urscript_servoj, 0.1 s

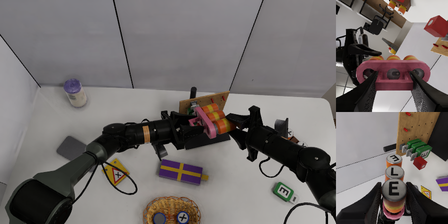R joints 4 85 -55 80 36 4, 395 -146 276, 62 64 -44, -46 -16 -88, 38. L joints -25 114 -72 71 -52 100, 397 -50 255, 28 -95 -15, 81 31 -49, 48. Camera 76 8 942, 46 3 -89, 5 -100 -1
servoj([0.0637, 1.4877, -0.9567, 1.3922, 0.6221, 0.0731]) # right
rq_move(159) # right
servoj([-0.4371, 1.9968, -1.2652, 1.2367, -0.9121, 1.7514]) # left
rq_move(133) # left

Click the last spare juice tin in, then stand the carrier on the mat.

servoj([0.0806, 1.4859, -0.9490, 1.3969, 0.6043, 0.0806]) # right
rq_move(255) # right
servoj([-0.4396, 1.9946, -1.2612, 1.2311, -0.9075, 1.7552]) # left
rq_move(246) # left
